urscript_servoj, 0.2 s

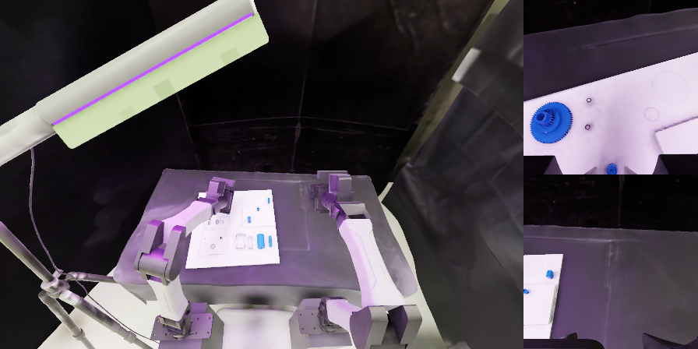R joints -1 71 71 -41 0 1, 335 -255 225, 75 -1 -66, -2 -100 -1, 74. L joints -15 105 69 -11 0 0, 441 130 59, 66 -18 -73, -27 -96 0, 29. Camera -102 -9 882, 67 -3 -74, -3 -100 1
servoj([-0.0125, 1.2449, 1.2346, -0.7108, 0.0013, 0.0099]) # right
rq_move(1) # right
servoj([-0.2678, 1.8391, 1.2045, -0.1861, 0.0020, 0.0033]) # left
rq_move(156) # left

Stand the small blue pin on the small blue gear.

servoj([-0.2719, 1.8858, 1.2025, -0.1721, -0.0001, 0.0009]) # left
rq_move(157) # left
